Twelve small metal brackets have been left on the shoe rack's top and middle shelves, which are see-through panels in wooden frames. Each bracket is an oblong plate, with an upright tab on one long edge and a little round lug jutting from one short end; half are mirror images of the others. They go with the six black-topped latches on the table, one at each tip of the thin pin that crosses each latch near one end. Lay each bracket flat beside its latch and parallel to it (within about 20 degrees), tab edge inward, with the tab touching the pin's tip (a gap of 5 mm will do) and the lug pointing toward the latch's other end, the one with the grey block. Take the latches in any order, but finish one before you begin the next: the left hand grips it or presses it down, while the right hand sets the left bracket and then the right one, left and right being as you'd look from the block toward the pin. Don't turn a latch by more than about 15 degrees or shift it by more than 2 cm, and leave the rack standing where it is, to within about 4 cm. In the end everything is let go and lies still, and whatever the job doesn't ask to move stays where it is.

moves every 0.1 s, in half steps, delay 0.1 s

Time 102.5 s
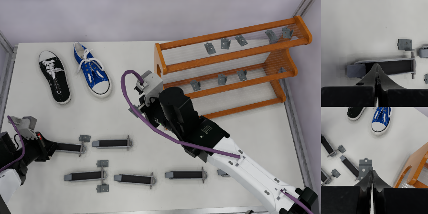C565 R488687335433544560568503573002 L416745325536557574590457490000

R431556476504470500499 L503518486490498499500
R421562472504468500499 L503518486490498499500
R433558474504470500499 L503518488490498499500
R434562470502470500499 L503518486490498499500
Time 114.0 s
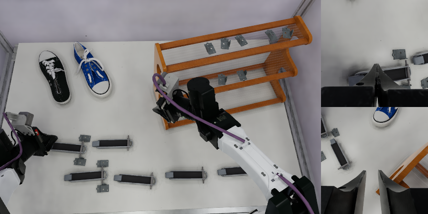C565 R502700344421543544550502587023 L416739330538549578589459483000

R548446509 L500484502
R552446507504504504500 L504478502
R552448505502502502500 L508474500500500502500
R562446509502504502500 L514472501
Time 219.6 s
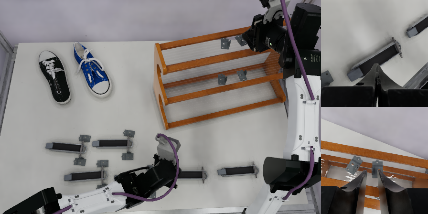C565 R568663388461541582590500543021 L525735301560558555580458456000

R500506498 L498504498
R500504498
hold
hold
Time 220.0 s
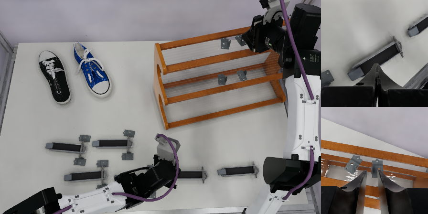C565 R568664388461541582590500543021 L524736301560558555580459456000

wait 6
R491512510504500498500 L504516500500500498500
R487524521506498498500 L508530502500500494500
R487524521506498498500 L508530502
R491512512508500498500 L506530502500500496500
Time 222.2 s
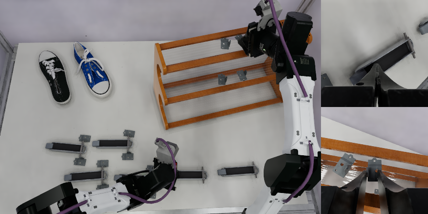C565 R568674391461542582590501543021 L524745300560558555580458457000

R491490489 L488520493496502508500
R491490489 L488520493496502508500
R491490489 L488520493498502508500
R490490491 L490520493498500508500
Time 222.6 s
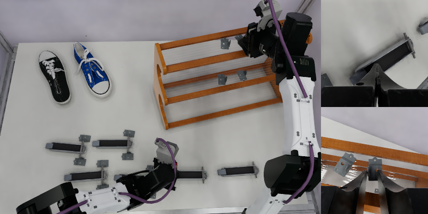C565 R568674390461542582591500543021 L524745300560558555580458457000

R494490496 L490518493496500508500
R498492498 L490518493496500508500
R502494500 L490518493496500508500
L490518493498500508500
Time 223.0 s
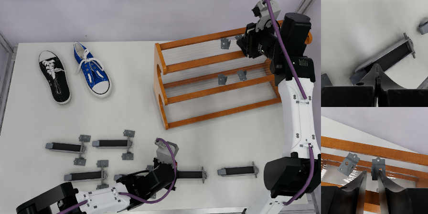C565 R567673390461542582590500543021 L524745300560558555580458457000

L490518495498500508500
L490518495498500508500
L490516495498500506500
L490516495498500506500
L490516495498500506500
L490516495498500508500
L490516495498500508500
L490516495498500508500
L492516496498500506500
L492514496498500506500
L492514496498500506500
L490516495498500506500
L490516495498500506500
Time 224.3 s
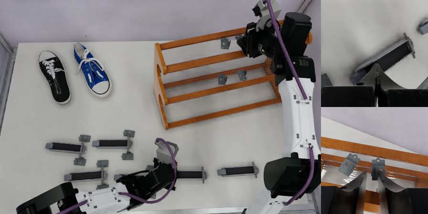C565 R567673390461541582590499543021 L524745300560558555580458457000

L490516495498500506500
R500502500498500500479 L490516495498500508500
R500502500498500500479 L490516495498500508500
R500502500498500500487 L490516495498500508500
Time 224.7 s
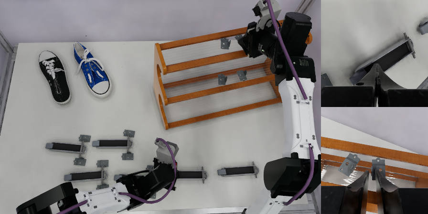C565 R567672389461541582590499543008 L524745300560558555580458457000

R500508502 L492516496498500506500
R500508502 L492516496498500506500
R500508504 L492516496498500506500
R500498504 L490516495498500506500
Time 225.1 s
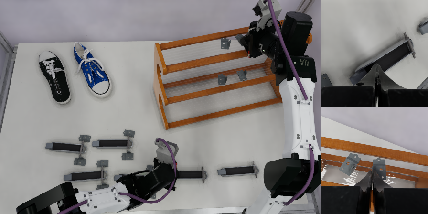C565 R567672389461541582590500543002 L524745300560558555580458457000

R500488502 L490516495498500508500
R502474502 L490516495498500508500
R500466500 L490516495498500506500
R504462498 L492516496498500506500
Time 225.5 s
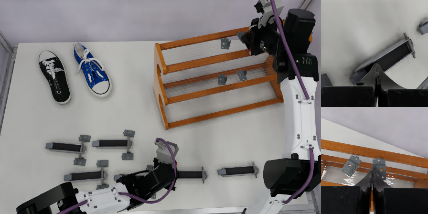C565 R567667389461540583590499543002 L524745300560558555580458457000

R506462496 L492516496498500506500
R506476494492500502499 L490518495498500508500
R505490490490500501499 L490516495498500508500
R503514488486500501499 L490516495498500506500
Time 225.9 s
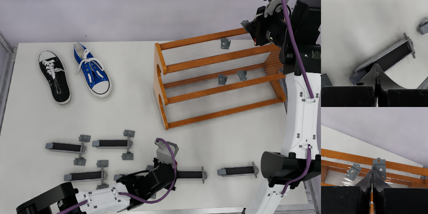C565 R567657390461537584590497543002 L524745300560558555580458457000

R502522492488500501499 L490516495498500506500
R502526498490500501499 L490516495498500506500
R502524502492500502499 L490516495498500508500
R502522502494500502499 L490516495498500508500
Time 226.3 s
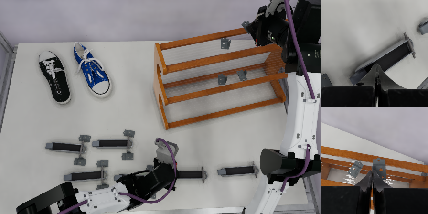C565 R567656388461539583590498543002 L524745300560558555580458457000

R502520504494500502499 L490516495498500508500
R502520504 L492516496498500506500
R500512504 L492516496498500506500
R500508502 L492514496498500506500
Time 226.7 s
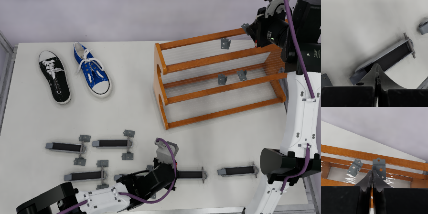C565 R567658388462541583591500542002 L524745300560558555580458457000

R498504502 L490516495498500506500
L490516495498500508500
R498494502 L490516495498500508500
R498496502 L490518495498500508500
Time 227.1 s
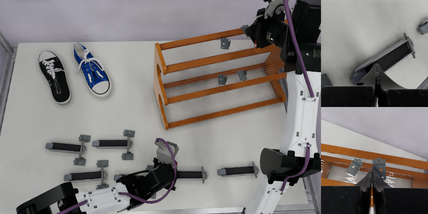C565 R567660388462542582591501542002 L524745300560558555580458457000

R498494502 L492516496498500506500
R498494502 L492516496498500506500
R498494502 L492516496498500506500
R500494500 L490516495498500508500
R500492500 L490516495498500508500
R500490498 L490516495498500508500
R500490498 L492516496498500506500
R495490486502492498499 L492516496498500506500
R491492473502486496499 L492514496498500506500
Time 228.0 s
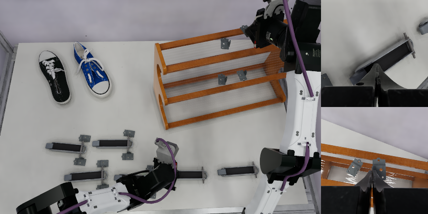C565 R567660389461542582590501543002 L524745300560558555580458457000

R487494443502474494499 L490516495498500506500
R485498415502466492499 L490516495498500508500
R486492419504470492499 L490518495498500508500
R483480413510468493499 L490518493498500508500
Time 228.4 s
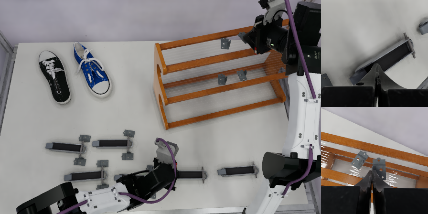C565 R566663383454545576586503551002 L524745300560558555580458457000

R481486411512466493499 L492516496498500506500
R479510399506462492499 L492516496498500506500
R484510419504468492499 L490516495498500506500
R484518425506468492499 L490516495498500508500
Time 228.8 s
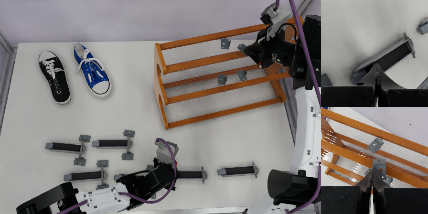C565 R565662371445544571579499562002 L524745300560558555580458457000

R478534421504468494499 L490516495498500508500
R477560409498466494499 L490516495498500508500
R484542425502472496499 L492516496498500506500
R482538431506472496499 L492514496498500506500
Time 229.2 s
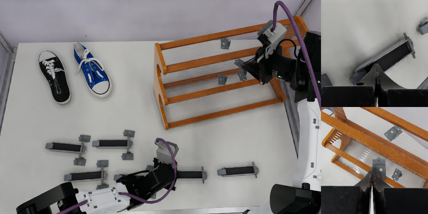C565 R563668361437545563570498571002 L524745300560558555580458457000

R480550433504470496499 L492516496498500506500
R476570427502468496499 L490516495498500506500
R479554441502472496499 L490516495498500506500
R479556441502474498499 L490516495498500508500
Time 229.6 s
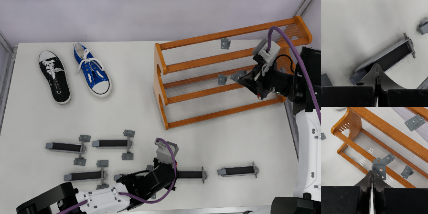C565 R561676353431546556562496579002 L524745300560558555580458457000

R477558439504472498499 L490516495498500508500
R474574426500470500499 L490516495498500508500
R477558439502474500499 L492516496498500506500
R477558441502474502499 L492514496498500506500
